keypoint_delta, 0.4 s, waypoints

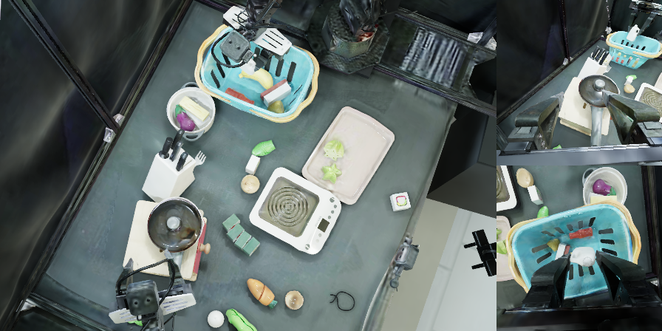R 2 1080 538, -23 93 -28, -80 -2 59, 40. L -189 1028 96, -19 37 91, 98 -3 22, 62. Camera 1250, 0 96 27, 100 0 0

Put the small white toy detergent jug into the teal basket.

R498576501472499524536502477 L500500500500500500500500500
